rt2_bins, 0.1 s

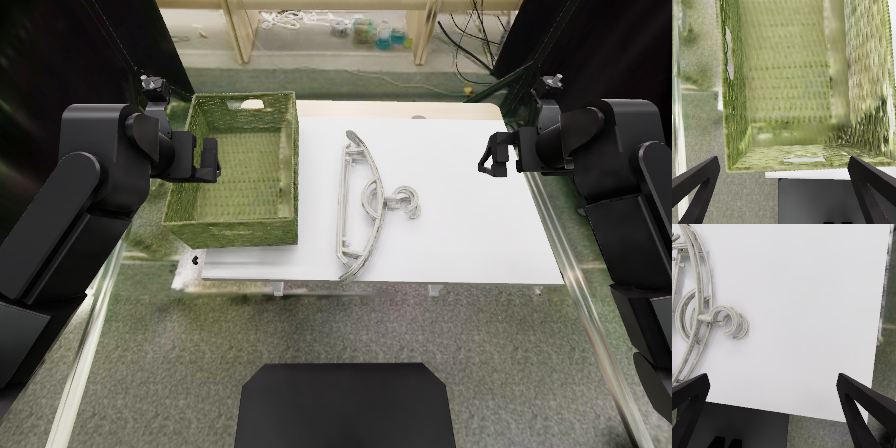R 562 -281 219, 42 12 -90, 8 -99 -9, 99. L 545 273 231, 44 0 -90, 0 -100 0, 99. Base. Camera 216 26 620, 50 -1 -87, -1 -100 0

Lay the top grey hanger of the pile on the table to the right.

0 128 128 128 128 128 128 2 128 128 128 128 128 128 2 132 128 128
